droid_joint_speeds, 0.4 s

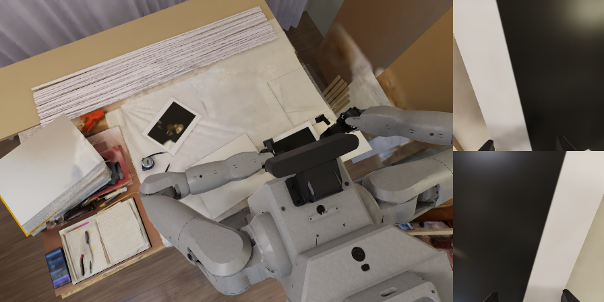R joints -45 -92 90 121 -94 -47 -1, 260 -356 71, -12 38 -92, 28 -88 -39, 34. L joints 46 30 -96 -119 132 3 -60, 246 -131 62, -3 -43 -90, -10 -89 43, 33. Camera 94 198 1228, 24 -10 -97, -36 -93 1

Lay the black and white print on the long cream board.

[0.04, -0.06, 0.04, -0.23, 0.32, 0.05, 0.39, 0.64, 0.04, -0.30, -0.09, 0.27, 0.04, -0.09, 0.04, 0.63]
